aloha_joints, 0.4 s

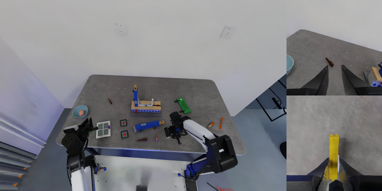R joints 21 85 48 -48 -2 -82, 234 -212 42, 4 5 -100, 98 21 5, 11. L joints 25 9 21 -21 22 -13, 221 334 238, 98 6 -18, 11 -95 28, 19. Camera -105 -5 890, 64 3 -77, 5 -100 1
[0.442, 0.155, 0.370, -0.372, 0.379, -0.232, 0.21, 0.368, 1.478, 0.846, -0.832, -0.026, -1.422, 0.13]

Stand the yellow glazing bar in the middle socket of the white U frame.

[0.442, 0.155, 0.370, -0.372, 0.379, -0.232, 0.22, 0.365, 1.366, 0.819, -0.673, -0.129, -1.190, 0.00]
